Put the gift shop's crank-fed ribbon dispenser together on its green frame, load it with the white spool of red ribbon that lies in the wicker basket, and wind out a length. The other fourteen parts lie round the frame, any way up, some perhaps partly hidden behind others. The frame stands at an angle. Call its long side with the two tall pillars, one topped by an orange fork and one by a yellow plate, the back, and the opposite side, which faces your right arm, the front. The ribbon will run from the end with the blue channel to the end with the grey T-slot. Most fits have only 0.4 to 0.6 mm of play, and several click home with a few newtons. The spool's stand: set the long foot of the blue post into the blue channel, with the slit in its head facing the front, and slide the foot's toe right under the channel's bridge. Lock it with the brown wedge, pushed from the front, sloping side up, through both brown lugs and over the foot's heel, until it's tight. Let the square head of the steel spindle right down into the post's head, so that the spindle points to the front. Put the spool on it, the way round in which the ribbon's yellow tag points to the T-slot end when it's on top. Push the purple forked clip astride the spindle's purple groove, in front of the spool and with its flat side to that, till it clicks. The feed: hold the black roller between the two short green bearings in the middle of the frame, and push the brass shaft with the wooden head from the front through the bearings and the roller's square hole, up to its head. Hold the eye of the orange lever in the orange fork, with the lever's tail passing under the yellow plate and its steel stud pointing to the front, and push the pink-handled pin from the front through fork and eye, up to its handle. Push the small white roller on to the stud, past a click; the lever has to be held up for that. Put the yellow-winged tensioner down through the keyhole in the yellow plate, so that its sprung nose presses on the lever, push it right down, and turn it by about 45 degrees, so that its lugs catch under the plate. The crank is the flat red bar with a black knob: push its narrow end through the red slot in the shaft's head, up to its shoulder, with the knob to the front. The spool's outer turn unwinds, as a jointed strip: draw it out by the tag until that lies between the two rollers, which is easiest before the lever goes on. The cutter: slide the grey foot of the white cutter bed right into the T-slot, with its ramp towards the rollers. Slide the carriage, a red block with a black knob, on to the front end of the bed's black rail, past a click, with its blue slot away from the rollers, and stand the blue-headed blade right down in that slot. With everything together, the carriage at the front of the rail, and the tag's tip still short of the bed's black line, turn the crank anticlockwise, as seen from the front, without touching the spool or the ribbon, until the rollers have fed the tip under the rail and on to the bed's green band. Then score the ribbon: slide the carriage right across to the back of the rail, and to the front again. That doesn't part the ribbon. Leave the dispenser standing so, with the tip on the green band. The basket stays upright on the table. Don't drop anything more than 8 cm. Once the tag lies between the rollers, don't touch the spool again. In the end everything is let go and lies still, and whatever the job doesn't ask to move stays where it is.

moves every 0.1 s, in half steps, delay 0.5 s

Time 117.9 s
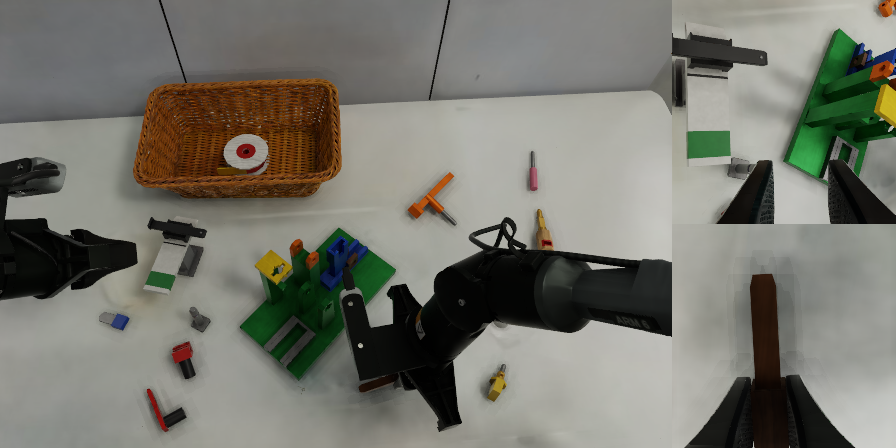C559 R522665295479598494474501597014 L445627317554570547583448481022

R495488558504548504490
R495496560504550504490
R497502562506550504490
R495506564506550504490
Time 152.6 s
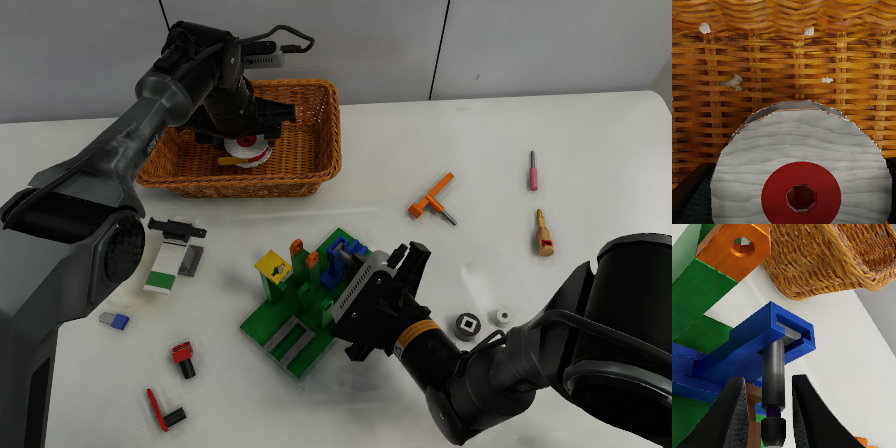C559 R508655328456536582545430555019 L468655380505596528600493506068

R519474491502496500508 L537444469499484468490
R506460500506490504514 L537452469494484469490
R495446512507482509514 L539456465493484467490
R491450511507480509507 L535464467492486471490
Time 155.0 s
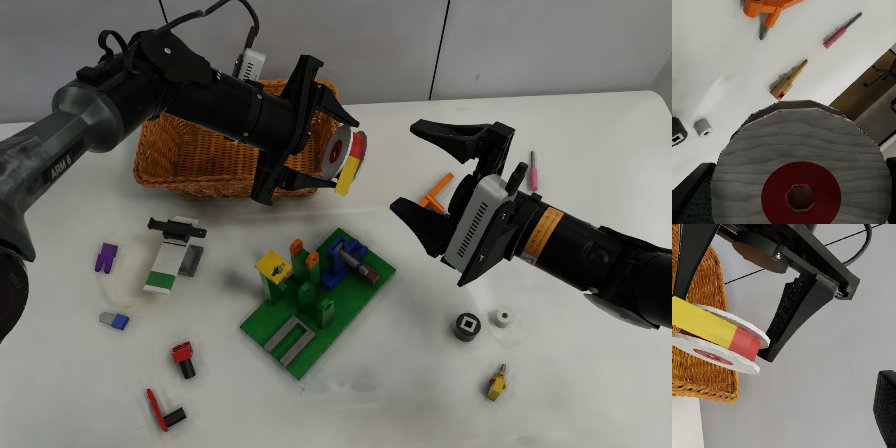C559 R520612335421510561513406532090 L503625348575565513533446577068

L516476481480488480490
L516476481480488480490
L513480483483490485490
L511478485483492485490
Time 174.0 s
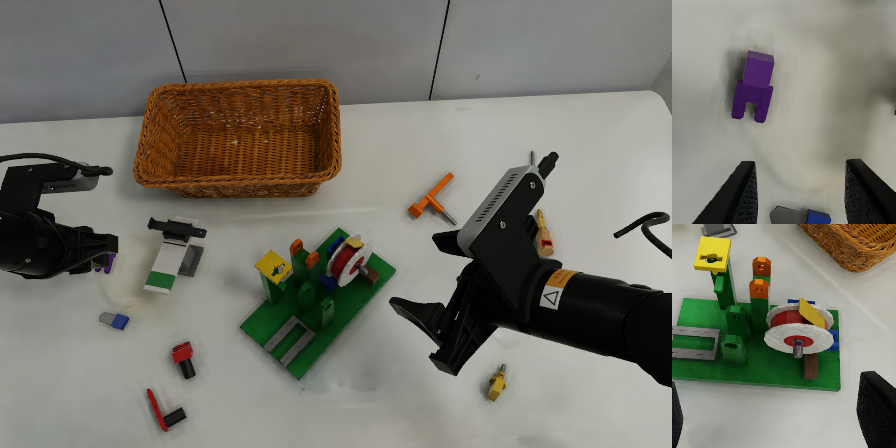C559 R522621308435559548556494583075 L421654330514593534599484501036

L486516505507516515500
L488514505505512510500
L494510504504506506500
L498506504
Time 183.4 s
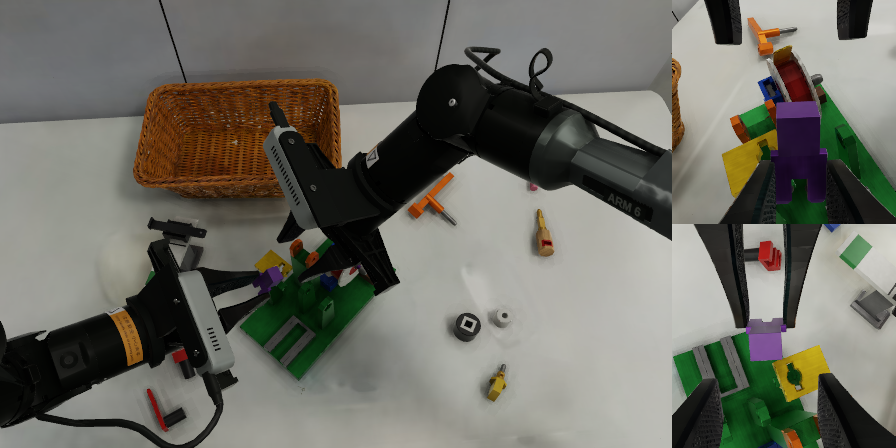C559 R491625315437576483451478584041 L481634311573543554550522416021

R482526497
R484524497
R484522497
R490516497
R490516499
R490516499
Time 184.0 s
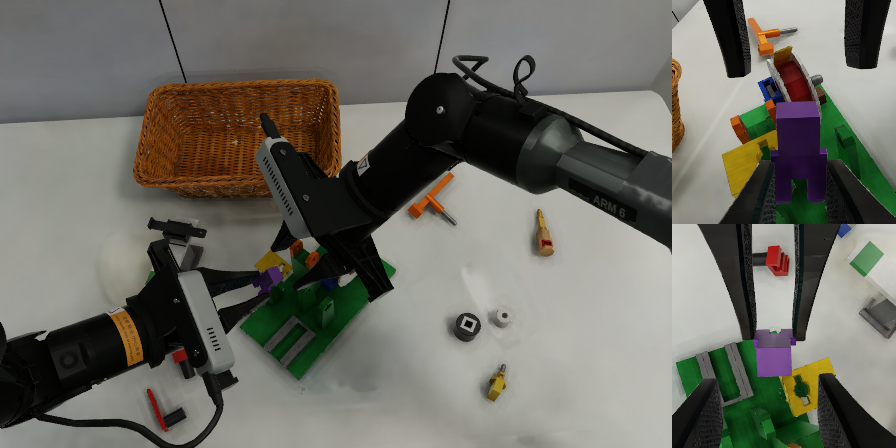C559 R490628313438576480448479583041 L481634311573542554550522416021

R488520499
R488520497
R490516497
R494512500
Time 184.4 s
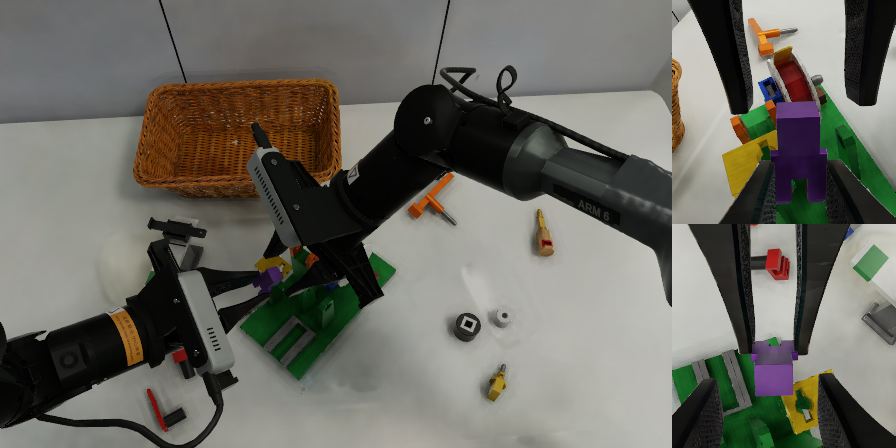C559 R488630313438576480448479583041 L481634311573542554550522416021

R498508500
R500506502
R500506500
R500506500
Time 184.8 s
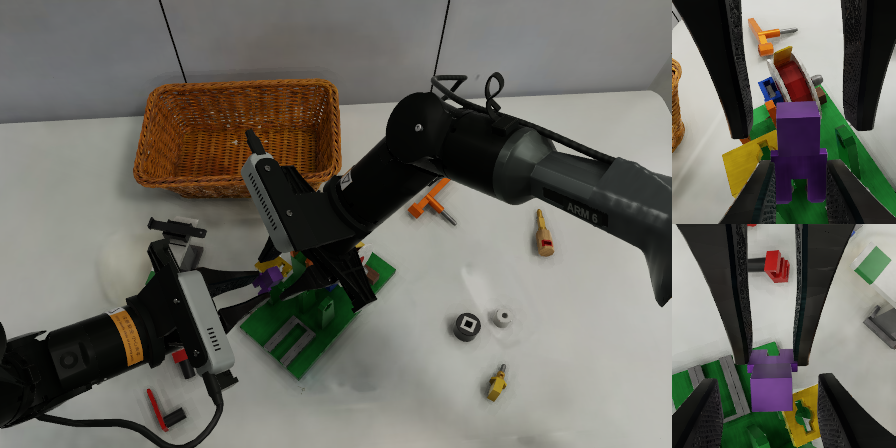C559 R486632312438576480448479583041 L481634311573542554550522416021

R500504500
hold
hold
hold
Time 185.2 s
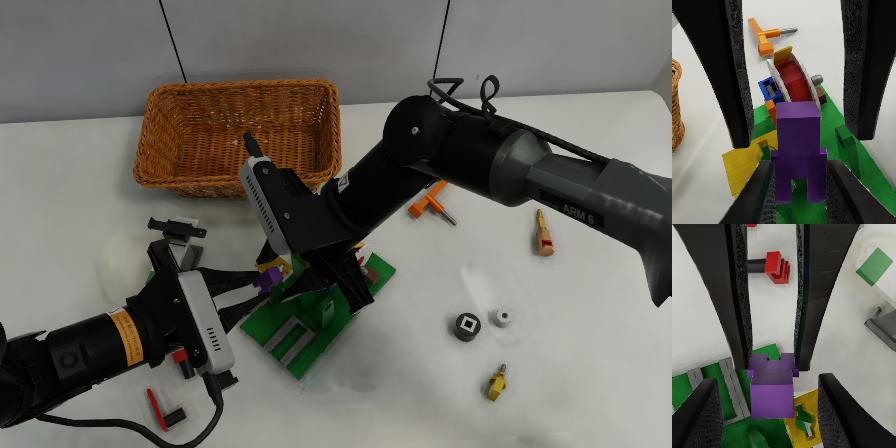C559 R485633312438576480448479583041 L481634311573542554550522416021

R500500500500500500460
R500500500500500500460
R500498500500500500475
R500500500500500500486
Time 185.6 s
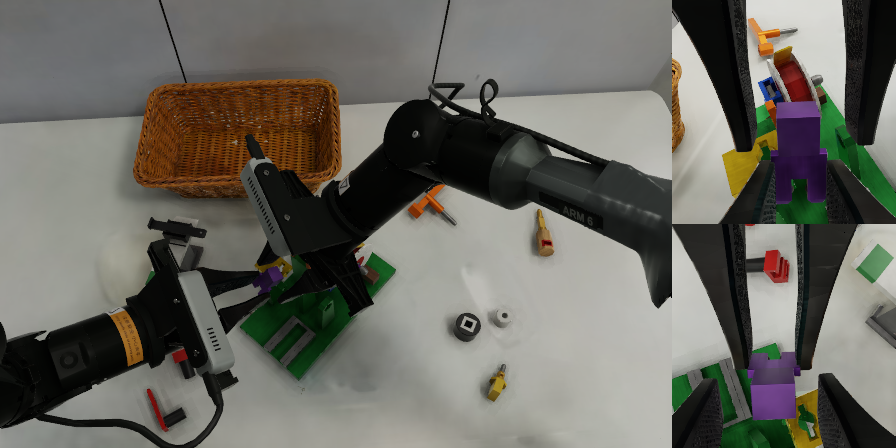C559 R485633312437576481449479584041 L481634311573542554550522416021

R500500500500500500486
R500500500500500500486
hold
hold
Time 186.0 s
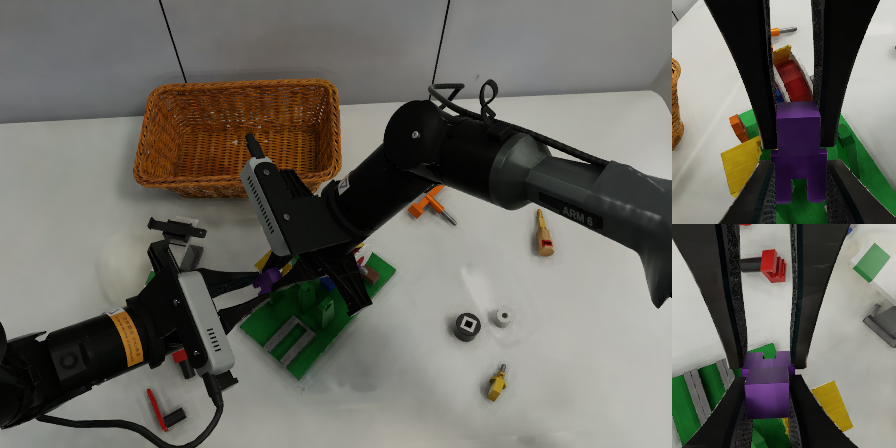C559 R485633312437575481450479584015 L481634311572543554550522416021

hold
hold
L500500502500500500514
L500500502500500500509
L500500502500500500507
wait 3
R520492496496508494490 L485492491
R539484491491516487490 L470484479
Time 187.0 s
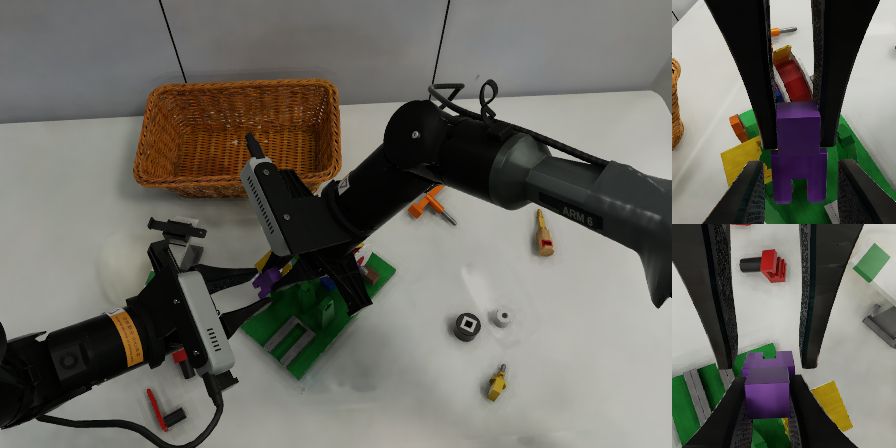C559 R485633312437575482450479584015 L481634311572543554550522416030

R547490492487528481490 L465464481496488502500
R547498494486532477490 L469450483492476503500
R546508500484536473490 L468440495492462497500
R544512506486538473490 L465432507494454494500
R532508505491526481490 L471454510496466494500
R530508506491528483490 L473448512499466486500
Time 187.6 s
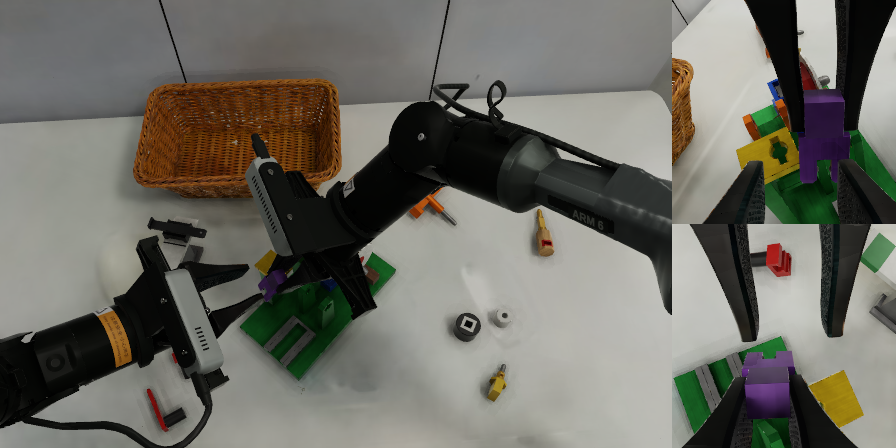C559 R488633311439577483454483587015 L478631311572541556551523417030

R531510509491532481490 L475438512502466480500
R535510511492540479490 L477428510498462472500
R537510515494542477490 L477426508495462465500
R537508519496544480490 L482446499487466465500
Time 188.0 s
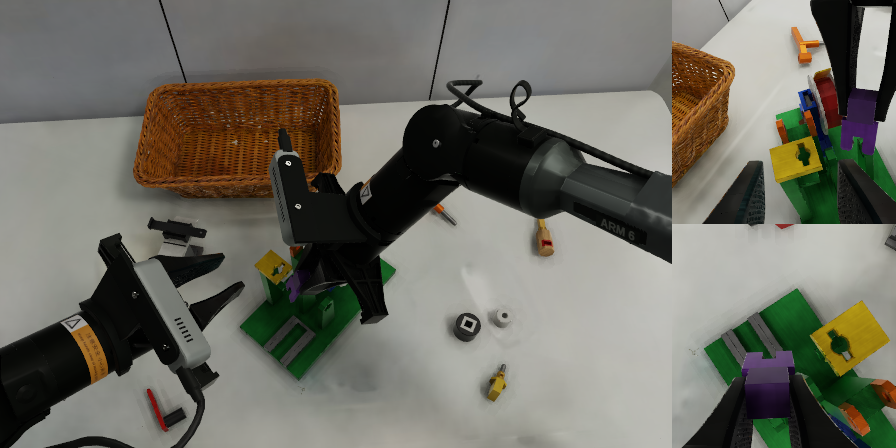C559 R494634312447584487471496596015 L474620309563541566565520426030

R536506521497546482490 L489462491479472464500
R536504523499548482490 L502488476469480467500
R534504525499548484490 L511504467460488471500
R534502527501548486490 L522516454456498474500
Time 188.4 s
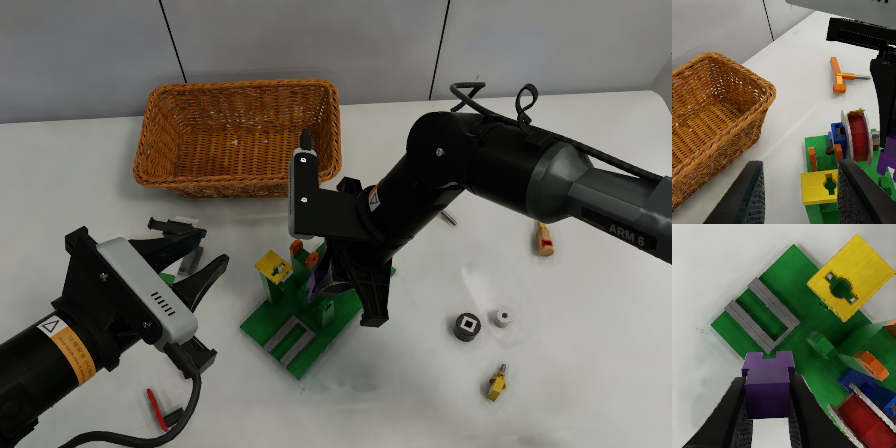C559 R499636312454588490489505599015 L471610310555533577578513438030

R534500527503548486490 L529522442455508480500
R530500530505546488490 L535524435457516485500
R524500530507540493490 L537520435463518489500
R518500530508534495490 L533516442471518492500
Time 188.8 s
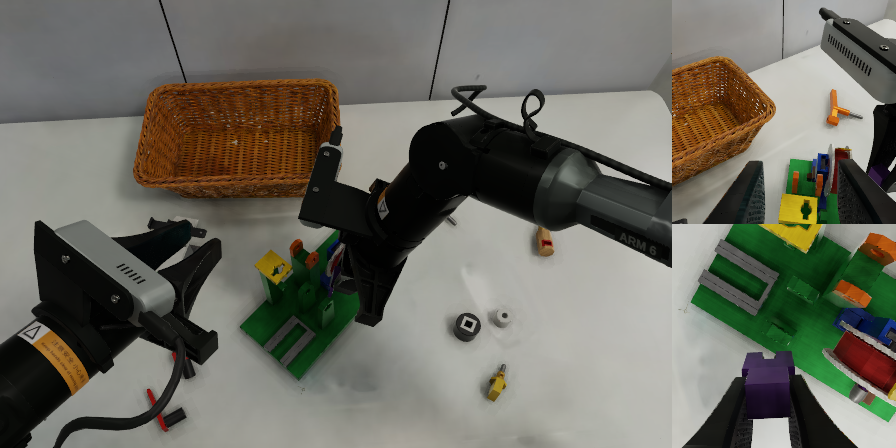C559 R505638314463593497515509598015 L472603308551531580585491449030

R513504533508532495490 L519510463482512495500
R509508535508532497490 L507506483492506499500
R507510535508530497490 L503504490
R504516528506520496490 L500504496
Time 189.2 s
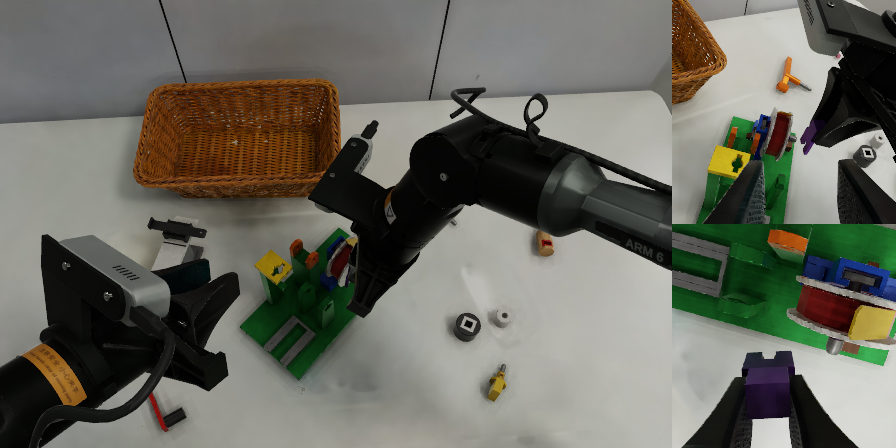C559 R510639317471596505541508591015 L477606299558542570582468451030

R500520520504510496490 L500504496
R499520514504504498490 L498504496
R497518512 L498502496
R499520512504502498490
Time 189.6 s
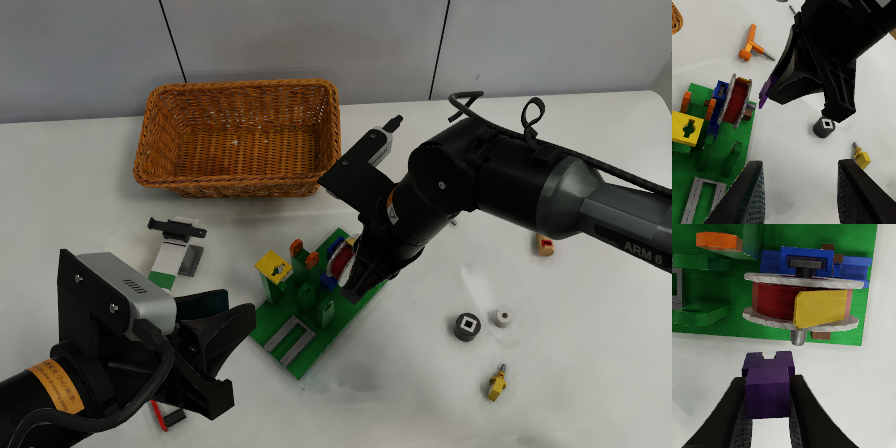C559 R512640321476596512558504582015 L480607294564546562577461450030

R499520512
R499514510
R499508508
R501504508
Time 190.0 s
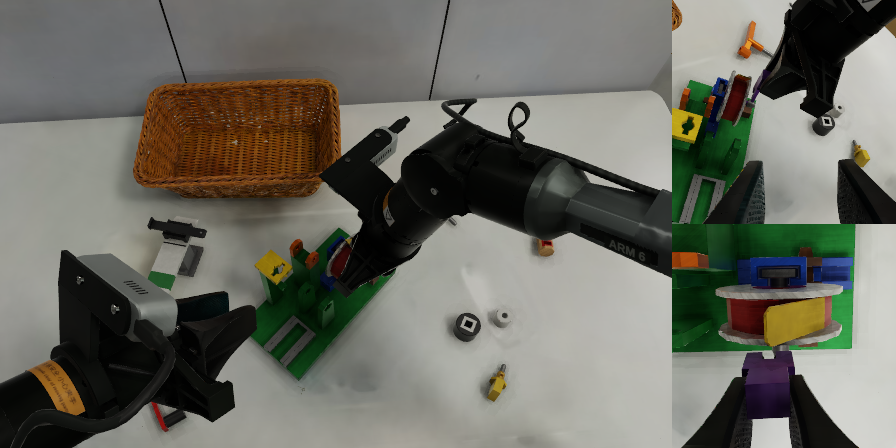C559 R512643323477596515563503577015 L480608294563546562577461450030

R501502508
R501502508
R502502506
R500502504
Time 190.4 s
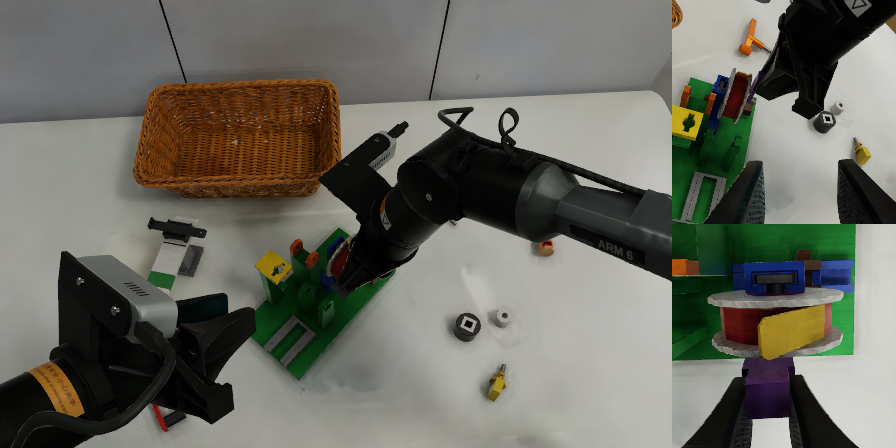C559 R511645324478596515564503577015 L480608293563547562577461450030

hold
hold
hold
hold
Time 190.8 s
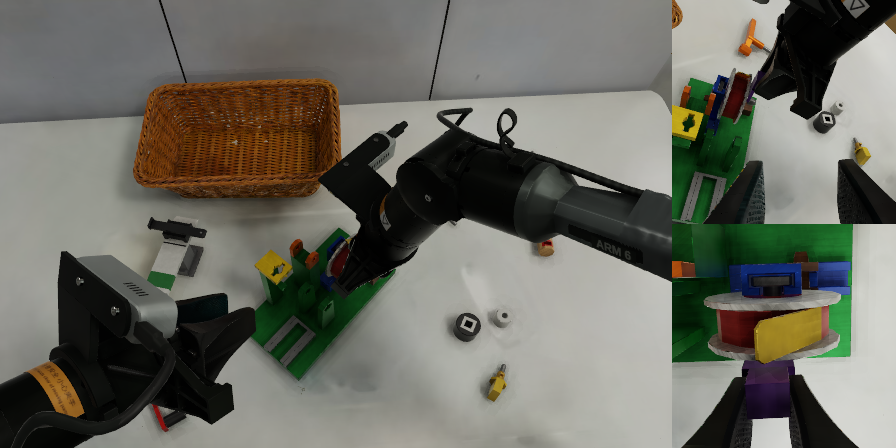C559 R512646325478596516564502577015 L480608293563547562577461450030

R502502500
R502506498498500498490
R502506498
R502506498
R502504498
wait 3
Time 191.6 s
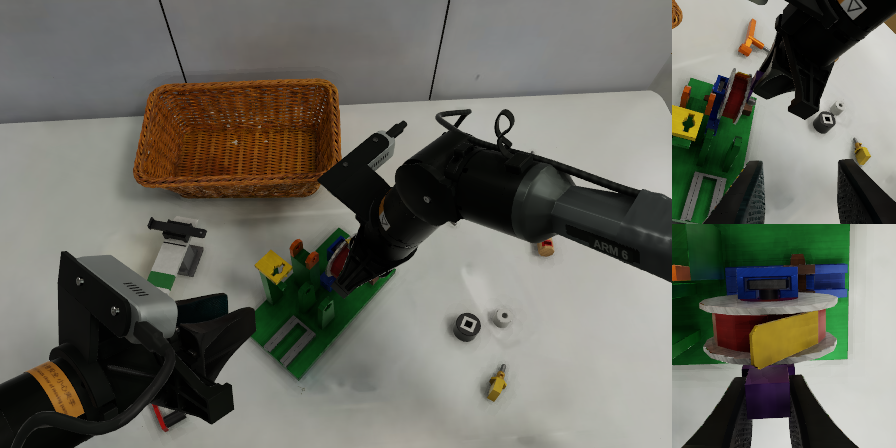C559 R512646325479596516564501577015 L480608293563547562577461450030

R502504500
R502506500
R500508500
R500508500
R500508502
R500508502
R500510502
R500510500
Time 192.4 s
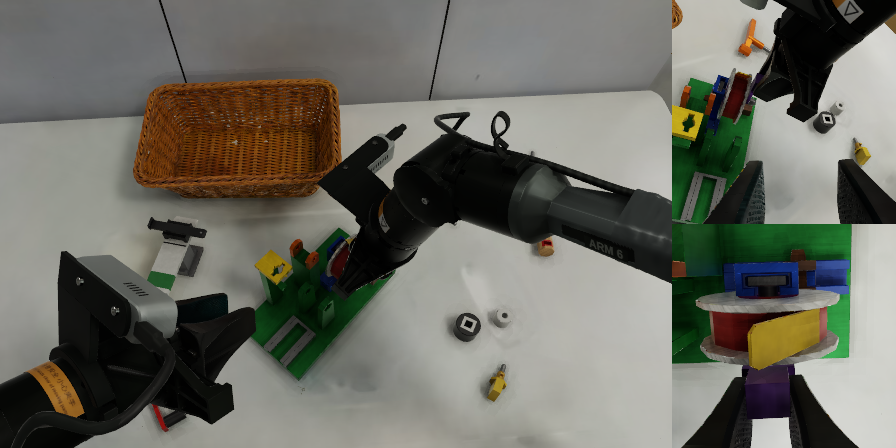C559 R512647325479597516564501577015 L480608293563547562577461450030

R500506500
hold
hold
hold
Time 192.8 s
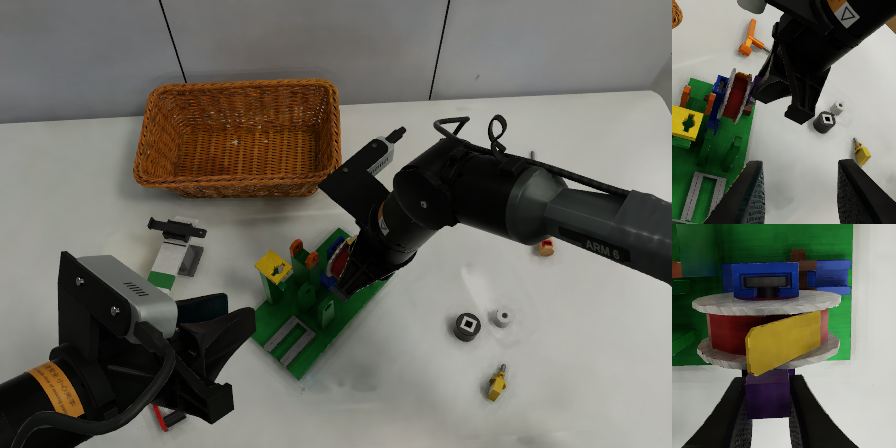C559 R512648325479597516564501577015 L480608293563547562577461450030

R500508500
R500514500
R500514500
R500512500
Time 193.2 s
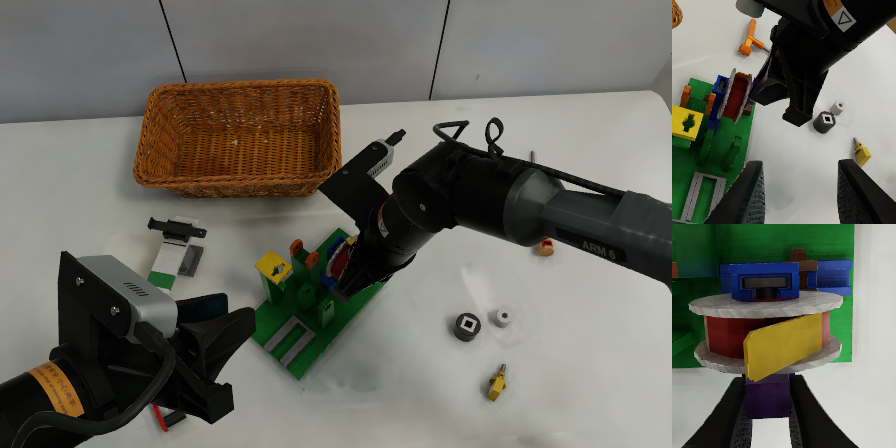C559 R512649325479597516564501577015 L480608293563547562577461450030

R500508500
hold
hold
hold
hold
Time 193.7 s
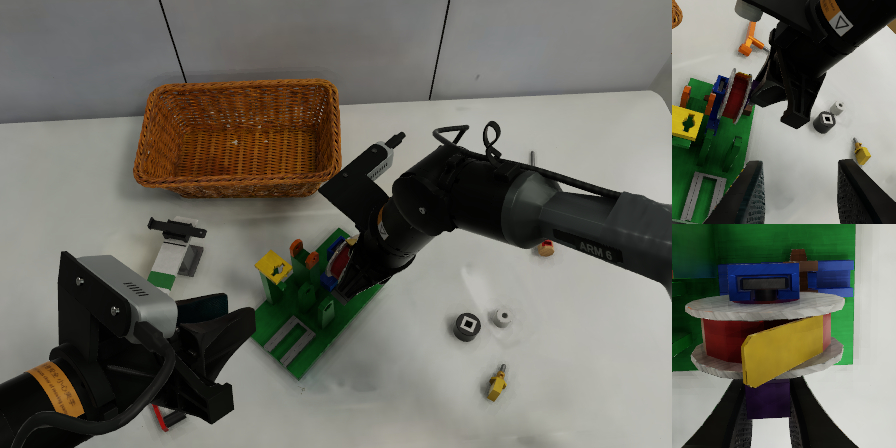C559 R512651325479596516564501577015 L480608293563547562577461450030

R500502500500500500514
R500502500500500500509
R500502500500500500506
hold
R500496500
R498494500
R498496500
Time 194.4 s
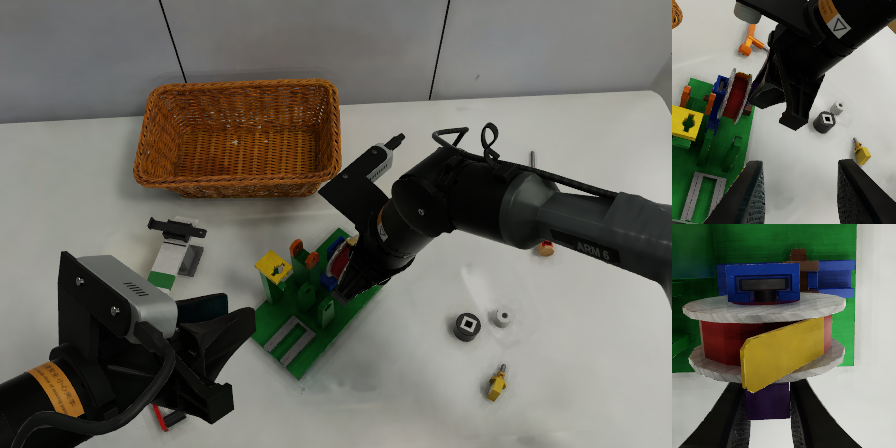C559 R512651325479596516564501577021 L480608293563547562577461450030

R504478498
R508460497
R529456488498502498500
R546456480496502494500
R564476475495502490512
R583498471491502485512
R587512469489502483507
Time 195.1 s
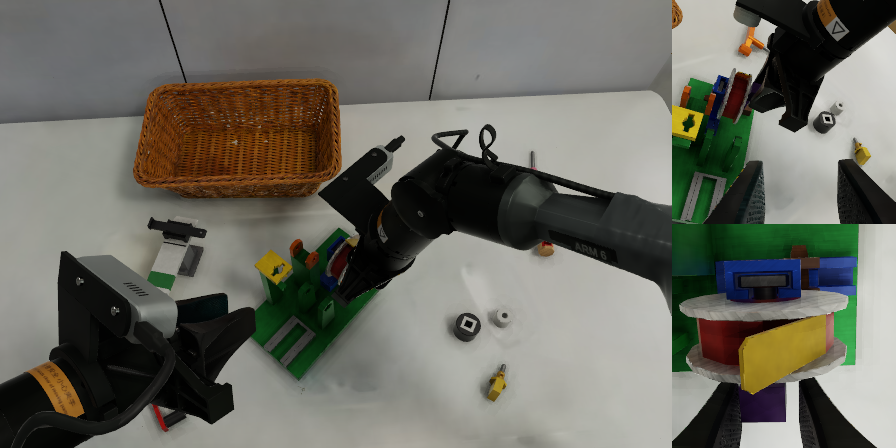C559 R512651325480597516564501577024 L480608293563547562577461450030

R587520467489502483510
R585522467489502485510
R579524468489502485505
R558516477491502487500
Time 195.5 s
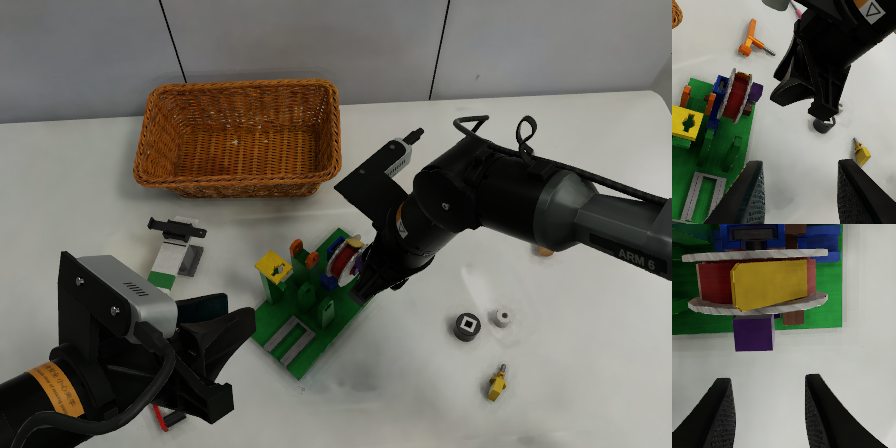C559 R518646322482597515565501576032 L480608293563547562577461450030

R547516484493500489500
R541516487493500491500
R541518487493500491500
R535516489495500492500
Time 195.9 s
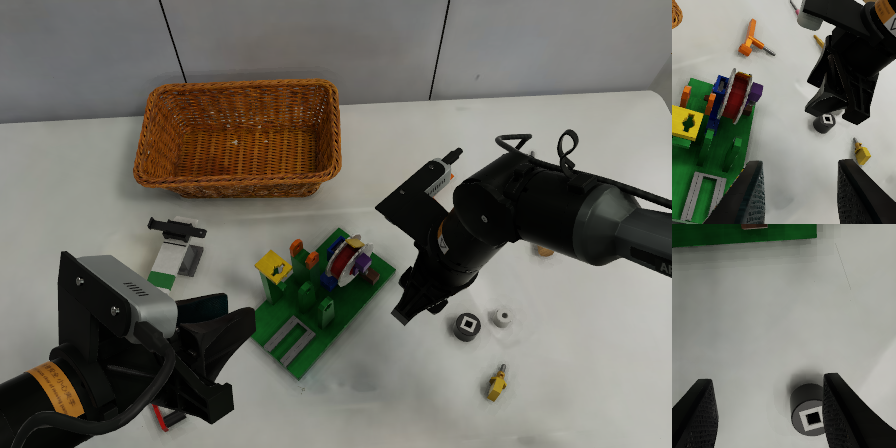C559 R531650317489599509567501574045 L480608293563547562577461450030

R529514492494500494500
R525512494496500494500
R522512496496500494500
R520512496496500494500
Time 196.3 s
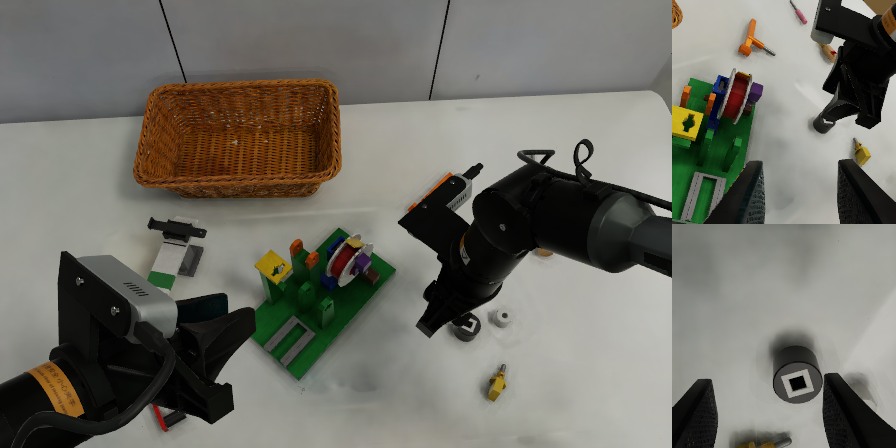C559 R538654314494600504568501574045 L480608293563547562577461450030

R520514496496500494500
R520514496496500496500
R516510497
R510506499
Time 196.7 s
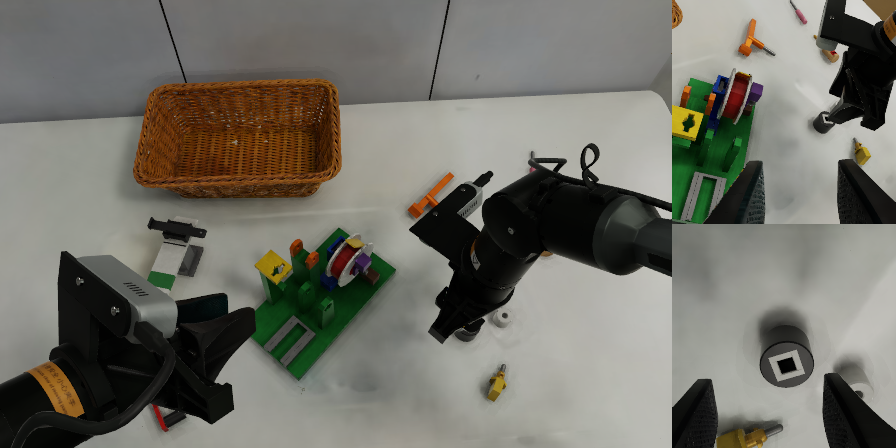C559 R542656312497600502568501573045 L480608293563547562577461450030

R506504500
R506504498
R506504500
R506504498
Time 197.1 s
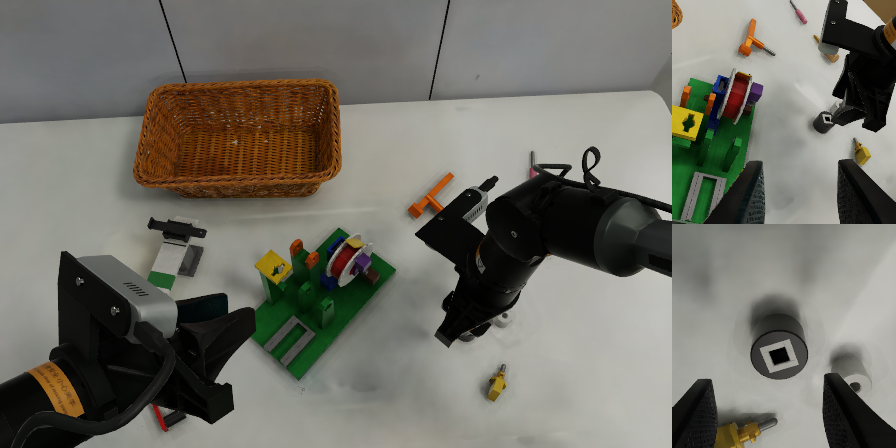C559 R544657312499600500569501573045 L480608293563547562577461450030

R504504498
hold
hold
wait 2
R502520502500498498500
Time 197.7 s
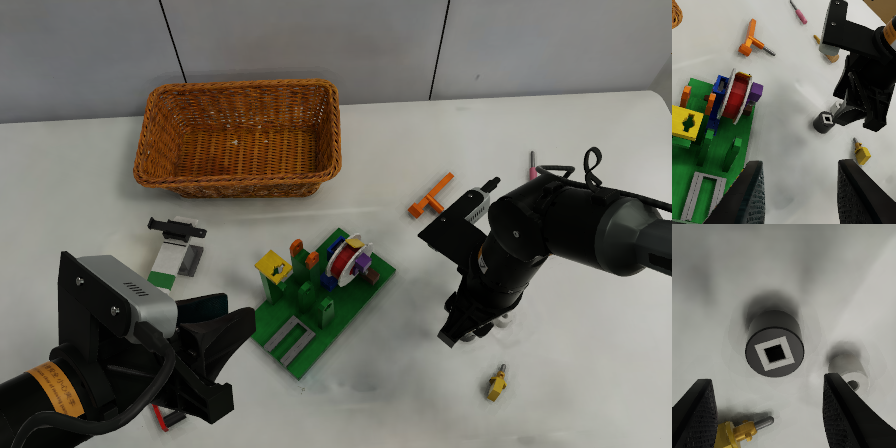C559 R545657312499600500568501573045 L480608293563547562577461450030

R502536502
R500536502
R500532504500498500500
R498528504
R498526504
R498522502
R498514502
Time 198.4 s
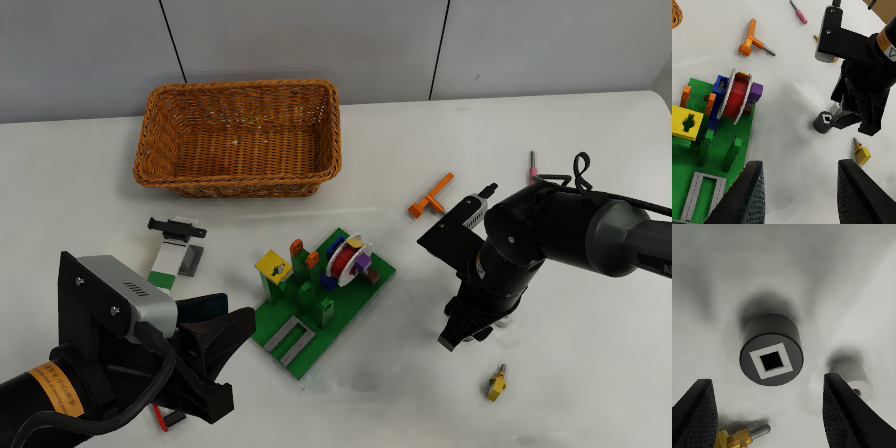C559 R545661312501600499568500573045 L480608293563547562577461450030

R498512502
R500514502
R500516500
R500516500
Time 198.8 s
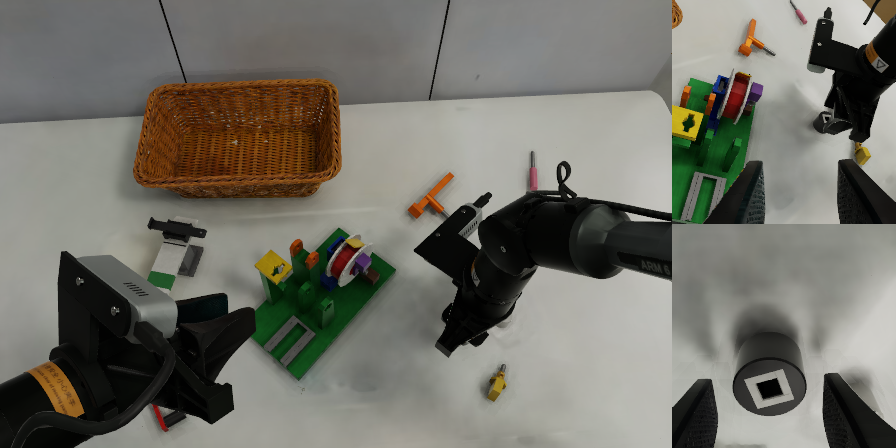C559 R545666312501600499567500574045 L480608293563547562577461450030

R498510500
R498504502
hold
hold
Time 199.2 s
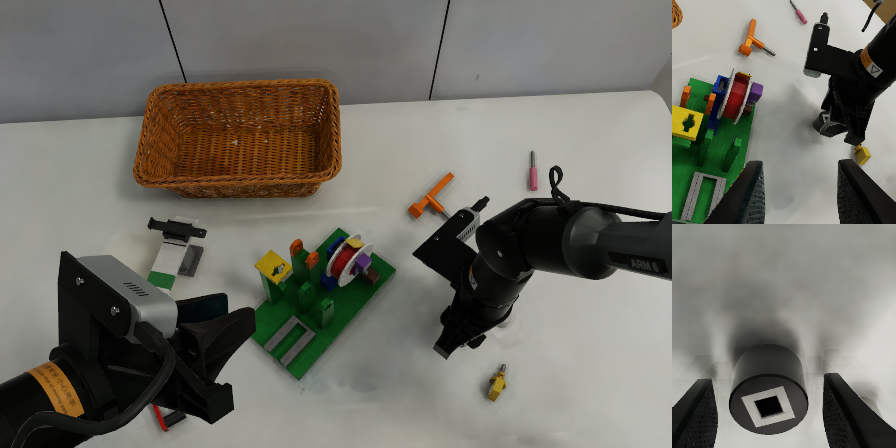C559 R545668312501600499567500574045 L480608293563547562577461450030

hold
R498500500502498502460
R498500500502498502460
R500500500500500500469
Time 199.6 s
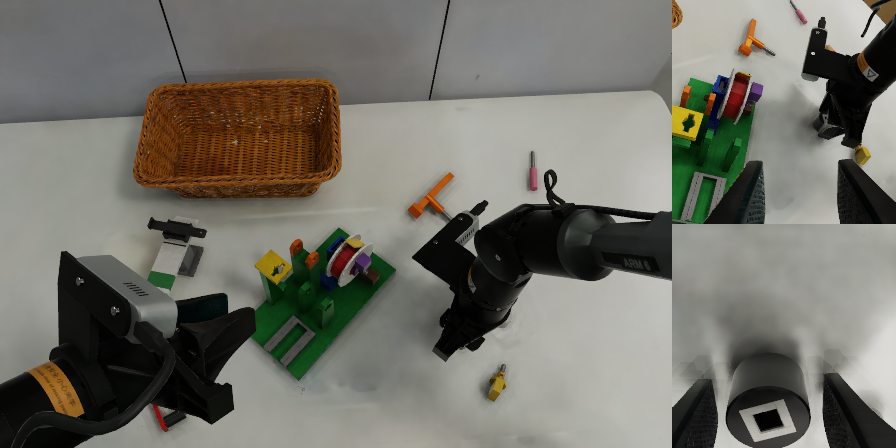C559 R546670312501600499567500574045 L480608293563547562577461450030

R500498500500500500469
R500498500500502500469
R500478498 L520514504500506502511
R500458498 L538528505502512506511
R489456485491506507490 L556542504503518508517
